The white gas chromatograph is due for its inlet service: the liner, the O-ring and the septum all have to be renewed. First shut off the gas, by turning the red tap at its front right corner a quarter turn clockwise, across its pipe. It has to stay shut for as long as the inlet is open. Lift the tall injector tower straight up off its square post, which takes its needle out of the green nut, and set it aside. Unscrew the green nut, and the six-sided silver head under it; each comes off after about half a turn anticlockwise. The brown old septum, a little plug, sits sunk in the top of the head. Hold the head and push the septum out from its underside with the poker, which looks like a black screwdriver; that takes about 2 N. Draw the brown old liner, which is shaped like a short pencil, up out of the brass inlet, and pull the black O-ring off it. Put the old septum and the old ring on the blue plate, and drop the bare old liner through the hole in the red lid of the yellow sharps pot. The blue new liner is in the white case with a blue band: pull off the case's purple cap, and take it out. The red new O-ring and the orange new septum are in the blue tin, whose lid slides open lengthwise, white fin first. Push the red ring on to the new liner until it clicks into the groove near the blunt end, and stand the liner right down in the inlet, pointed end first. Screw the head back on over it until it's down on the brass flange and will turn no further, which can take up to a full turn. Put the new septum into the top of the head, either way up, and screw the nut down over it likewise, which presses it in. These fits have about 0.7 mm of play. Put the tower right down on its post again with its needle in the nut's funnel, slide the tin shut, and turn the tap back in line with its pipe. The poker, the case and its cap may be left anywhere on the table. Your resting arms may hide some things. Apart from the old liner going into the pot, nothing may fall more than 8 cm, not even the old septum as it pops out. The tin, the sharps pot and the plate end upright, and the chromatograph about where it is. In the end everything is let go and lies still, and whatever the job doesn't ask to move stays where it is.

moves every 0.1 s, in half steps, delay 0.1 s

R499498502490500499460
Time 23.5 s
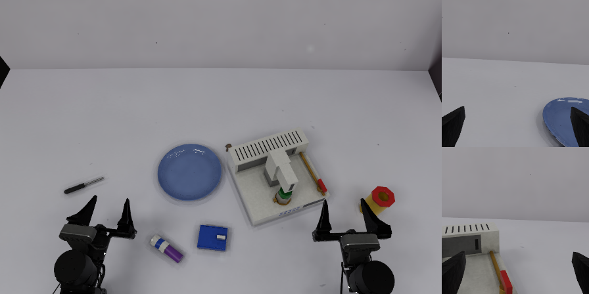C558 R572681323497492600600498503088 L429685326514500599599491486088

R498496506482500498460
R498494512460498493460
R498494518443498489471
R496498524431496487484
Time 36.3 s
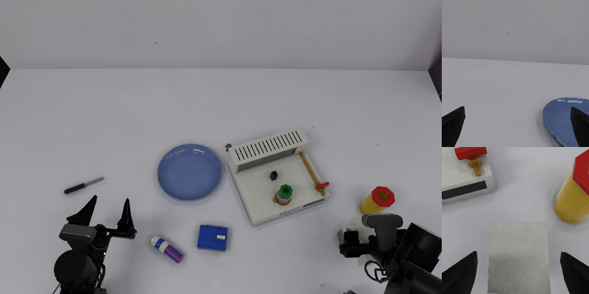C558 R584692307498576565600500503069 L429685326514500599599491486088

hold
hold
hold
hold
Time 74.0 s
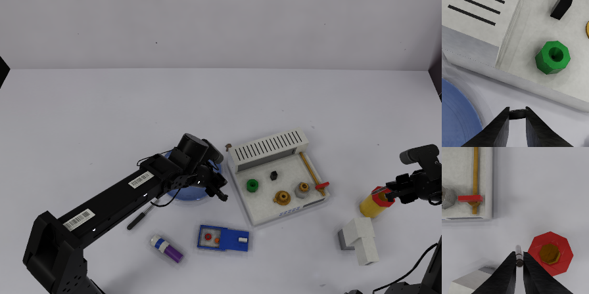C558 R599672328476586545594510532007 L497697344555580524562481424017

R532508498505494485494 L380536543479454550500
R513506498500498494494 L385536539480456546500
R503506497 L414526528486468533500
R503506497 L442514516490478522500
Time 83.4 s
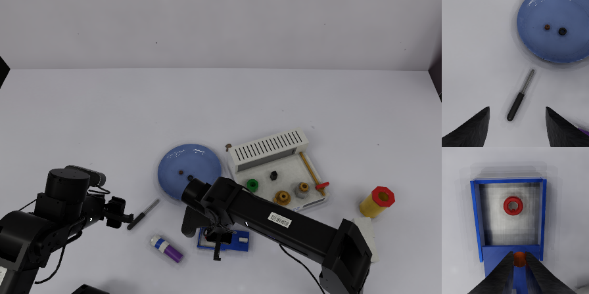C558 R500706311499600500516500599011 L437665317515581556596500473049

R613458553499522497500
R614460551499520497500
R612460551499520497500
R613462553499520497500
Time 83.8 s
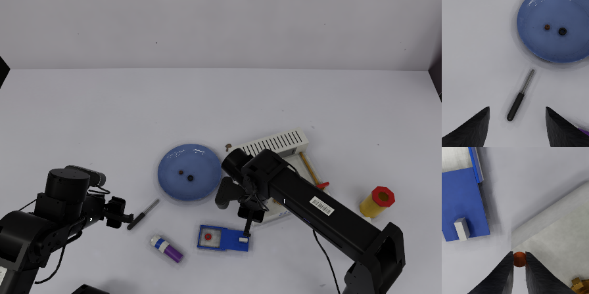C558 R520697322499600501531500595011 L437665317515581556596500473049

R612462555499520497500
R613462553499520497500
R610466550498520499500
R608472549496520499500
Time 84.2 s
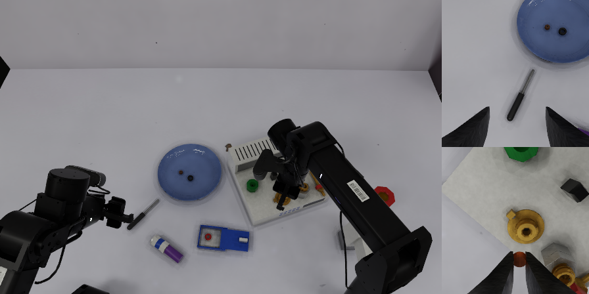C558 R542689334499600502546499589011 L437665317515581556596500473049

R566498531496512499500
R525520508
R498520499
R497510503
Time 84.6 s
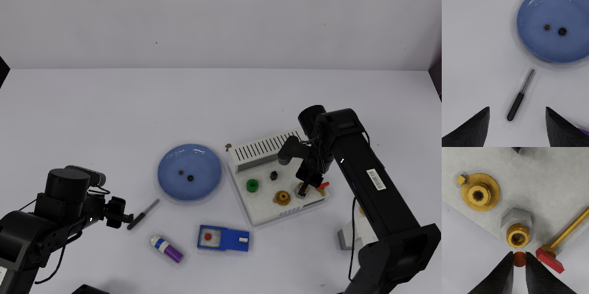C558 R554688339500600500553500585011 L437665317515581556596500473049

R497504501
R497504501
R497504501
R498504499
R498504499
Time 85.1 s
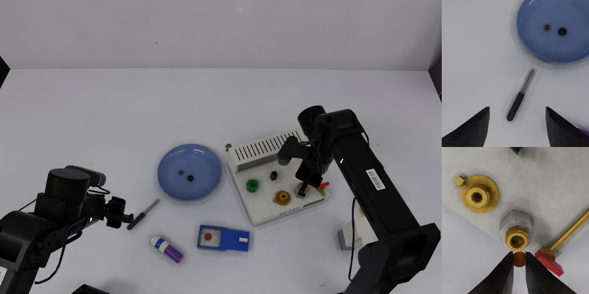C558 R554688339500600500553500585011 L437665317515581556596500473049

hold
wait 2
R500510500
R500522500
R499524502
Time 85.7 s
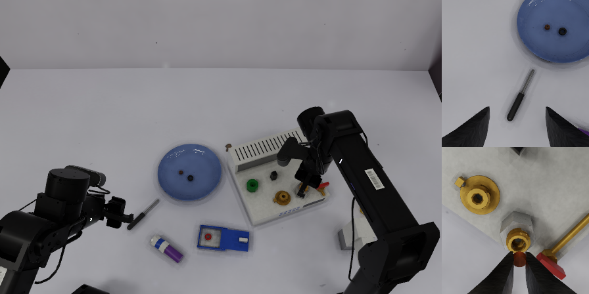C558 R554690339500600499553501585011 L437665317515581556596500473049

R499520502
R499516502
R499514502
R499506502
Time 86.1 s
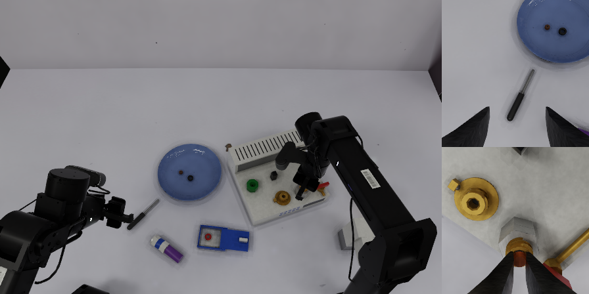C558 R554695339500600499553501585011 L437665317515581556596500473049

hold
R499500502502500501511
R499500502502500501511
R499500502502500501507
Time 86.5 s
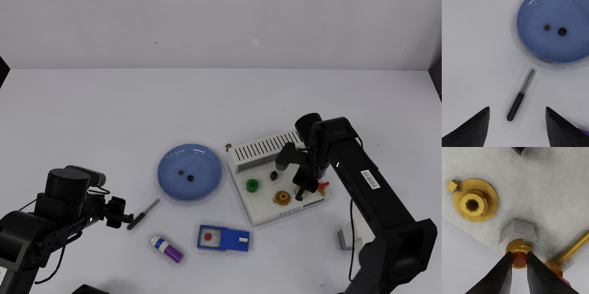C558 R554695339500600499553501585016 L437665317515581556596500473049

hold
hold
hold
hold
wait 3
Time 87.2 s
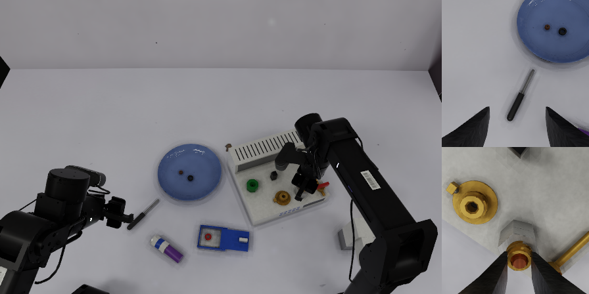C558 R554695339500600500553500585020 L437665317516581556596500473049

hold
R501484498 L503504499496498499500
R501470498 L505508498494494498500
R462468500506500500522 L508520494489484496500
R423476501513500500522 L511530493483476494500
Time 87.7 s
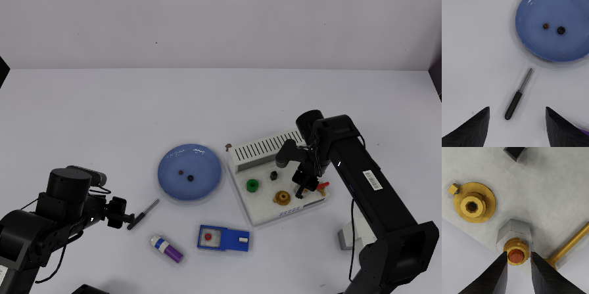C558 R553692340499600503553498585025 L438666316516582555597499474049

R389490496518502504511 L512544489475464492500
R379500497523506506500 L515552486472454490500
R377508488524506510500 L518558485467448491500
R378508480525506515500 L518558483467446491500
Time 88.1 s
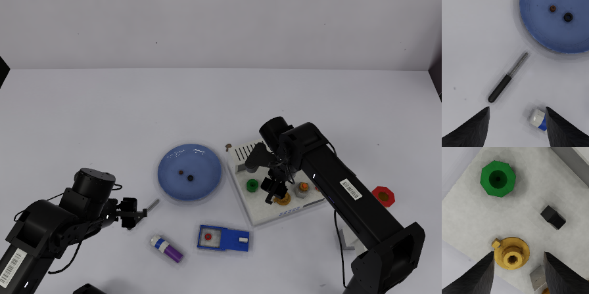C558 R531691338497599513550490586041 L442674314511589544599490496049

R380508468521508518500 L518560483468444489500
R382510462520508522500 L518558483468444489500
R388512451518508523500 L521558482466446488500
R390512446516508527500 L524558481466446488500
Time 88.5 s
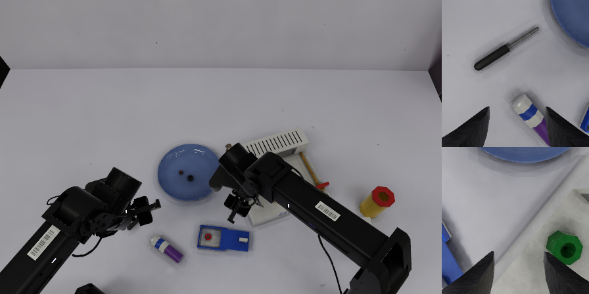C558 R508695330487596525552485584041 L446685312506596526594486531049

R395512437514506528500 L524558481465448490500
R399514432511506529500 L525556481466448488500
R408516424509506530500 L524554481468450489500
R412516417505506534500 L523552482469450492500
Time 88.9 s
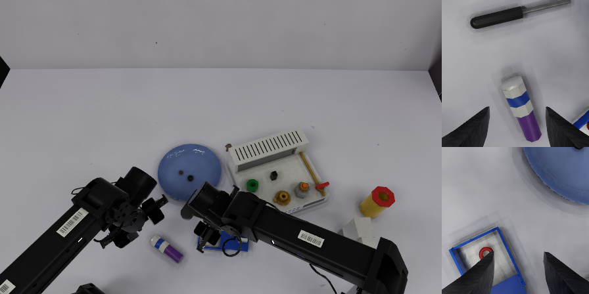C558 R489699315472591531553488584041 L451696308508599507579489561049

R421518416502506532500 L518546485473458493500
R428518419500506532500 L515538488477464494500
R450512443500506525500 L508524490484476497500
R467506468500506519500 L504516493489484501500
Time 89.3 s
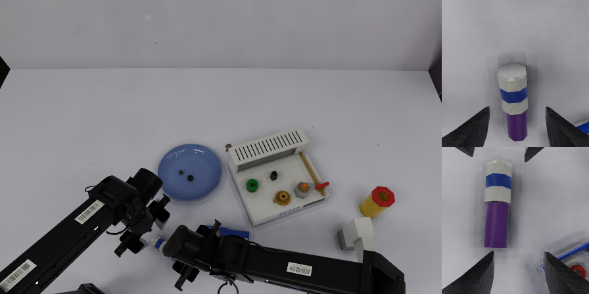C558 R475705297457585530554498584041 L455703306515599494561496579049

R484496492502506511500 L498510495493492502500
R491494501502504505500 L496506494495496502500
R496494507503504503500 L494504494
R497494508 L494504494
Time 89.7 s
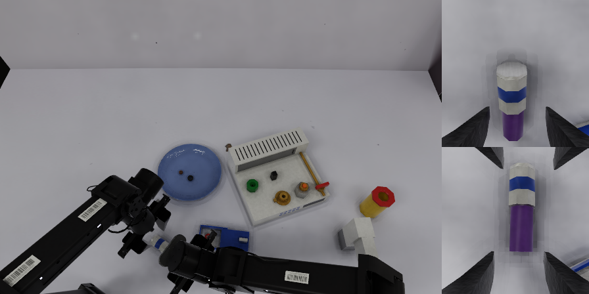C558 R472706294452583530555501584041 L456705306516598492557497582049

R498494506 L494504494
R498494506 L495504496
R499496504 L495504496
R499496502 L495502496
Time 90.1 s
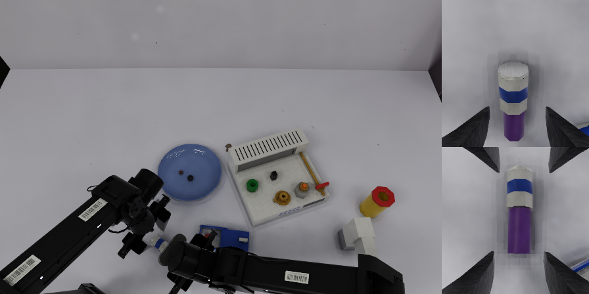C558 R472706294452582531556501583041 L456705306516598491557498582049

R499496502 L496500499
hold
hold
hold
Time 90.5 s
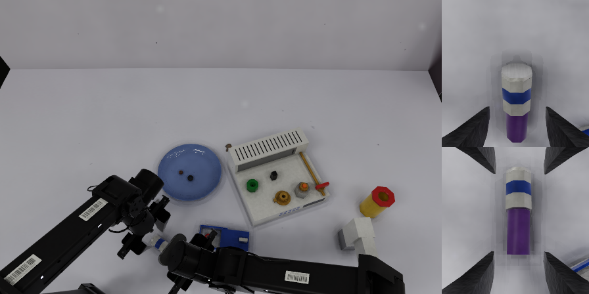C558 R472705294452582532556501583041 L455705305515598491557499582049

hold
R495512502 L503512497
R491526508 L506524496
R485544512 L510540495
R484556516 L514548496
R483548513 L513544500
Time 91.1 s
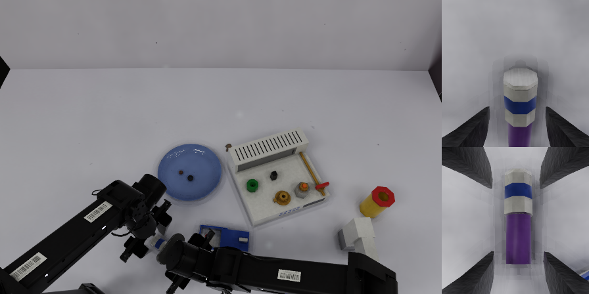C558 R470710296452582532557501582041 L456710304514598490556500583049

R484538509 L510534501
R490522503500496500471 L508518503503500499467
R497512501499496497471 L503506503503500499467
R500508500499498497483 L501502503503500499480
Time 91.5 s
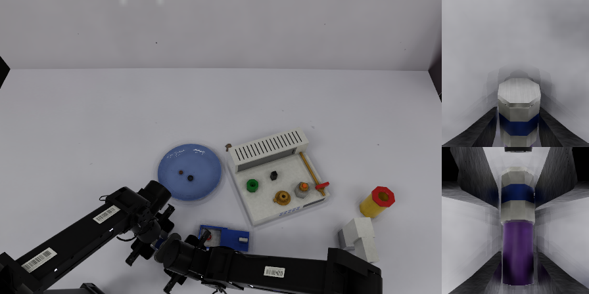C558 R467715298452581532556501583026 L458716304515598490556500583032

R501508498499498497489 L502502501500500500489
R501508498499498497489 L502502501500500500489
R501508498499498497489 L502500501500500500489
R503506499 L501500503
R502506501 L500502500
R502506501 L502500501
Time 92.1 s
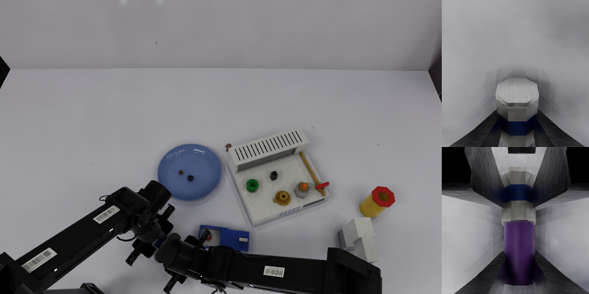C558 R467715298452581532556501583024 L458716304515598490556500583028

R502506501
R501506498
R502506501
R502506501
R502506501
R508506494
R514506490
R530506479
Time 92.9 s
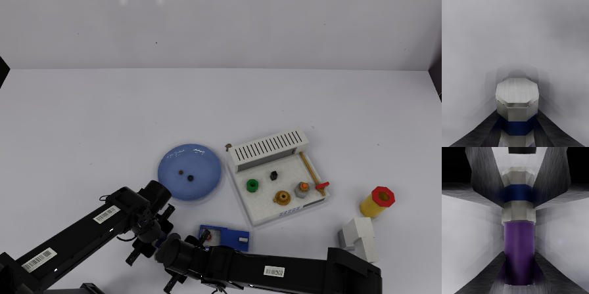C558 R467715298451581532556501583024 L458716304514599490556500583028

R548506470
R559506463 L493502502
R567508457496500492490 L480504508506498508490
R586506459495500490490 L468506514509498516490
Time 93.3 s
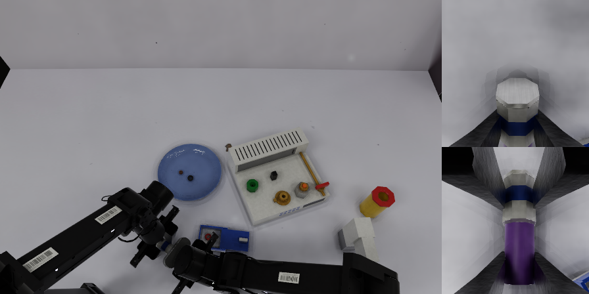C558 R472713295448578534556502583024 L463715301524596486557498582028

R603506463494498487490 L456510523513498523490
R616510470493498483490 L444514527515496530490
R589488488 L484502503502500507490
R580492494 L489502501
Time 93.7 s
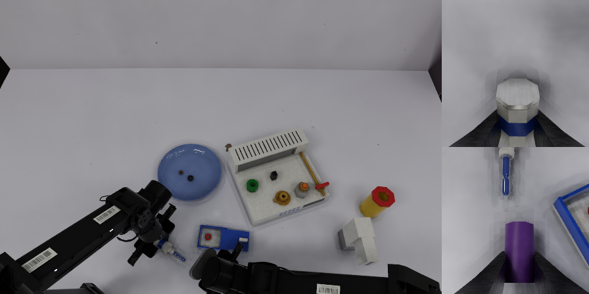C558 R490714289452582531555501583024 L459716304517598491556498583028

R574496494 L492502499
R557504494 L494502500
R542508495 L496502499
R522514497
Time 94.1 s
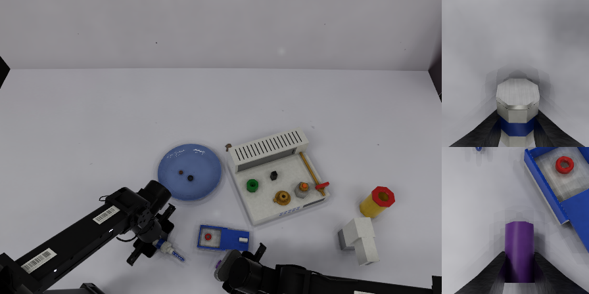C558 R502714288452582531555501583024 L458716304516598491556498583028

R506514500
R503510499500500500517
R507508498499500497517
R508506496499500497512
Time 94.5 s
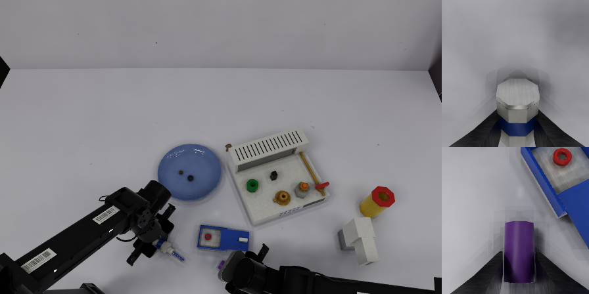C558 R503715288451582531555501583033 L458716304516598491556498583028

hold
hold
hold
hold
hold
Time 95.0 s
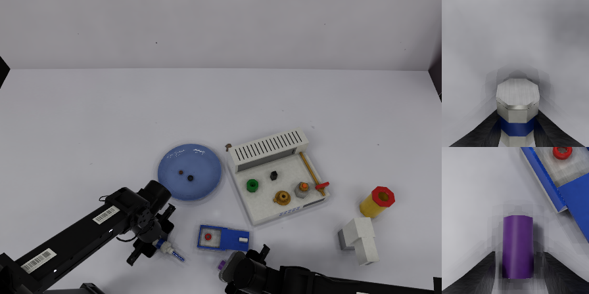C558 R504716287452582531555501583039 L458716304516598491556498583028

hold
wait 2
R503486499
R504472499
R495446509497508497500
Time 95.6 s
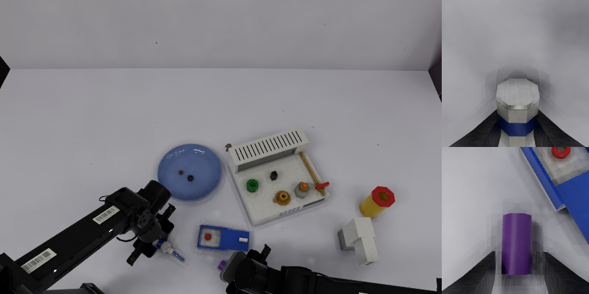C558 R505715287452582531555501583039 L458716304516598491556498583028

R485430518494516494500
R462450550486536487488
R447478581478552478488
R446504591476556477493
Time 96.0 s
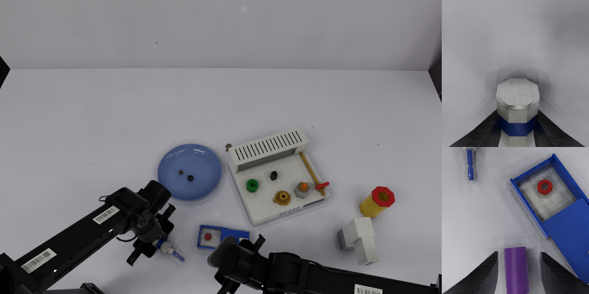C558 R498704294461586532566503575032 L458716304516598491556498583028

R453514588479552480500
R474518563486538485500
R488516542491526489500
R497510520496514494500
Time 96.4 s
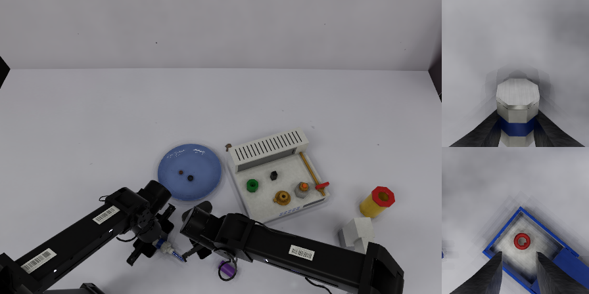C558 R489705308479593530585502553028 L458716304516598491556498583028

R501506509499508497500
R503502503
R503502503
R503502503
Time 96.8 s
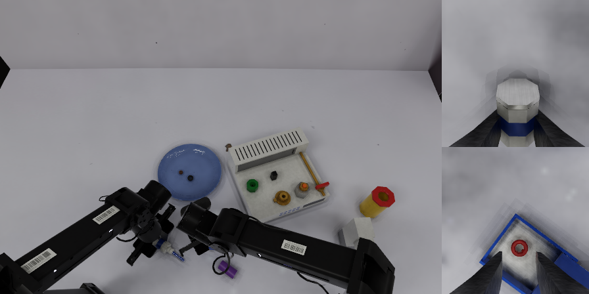C558 R489706310482594529587502549028 L458716304516598491556498583028

R501502504
hold
hold
hold
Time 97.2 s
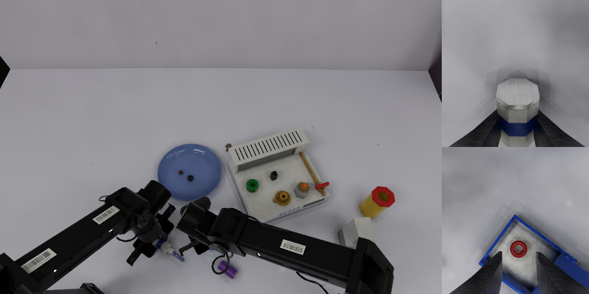C558 R489706310482594530587501549028 L458716304516598491556498583028

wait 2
R500510500
R500518500
R498528499
R498534499
